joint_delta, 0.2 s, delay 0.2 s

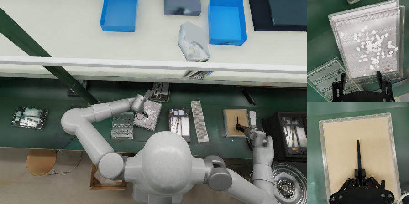R joints -49 57 32 -92 52 41 17, 288 -567 59, 46 -2 -89, -5 -100 -1, 7. L joints -84 43 107 -107 -147 46 61, 340 149 114, 0 0 -100, -43 -90 0, 70. Camera 61 46 1282, 30 2 -95, 4 -100 -1

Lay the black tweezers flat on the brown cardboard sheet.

R504501495503499496498493 L500500500500500500500501
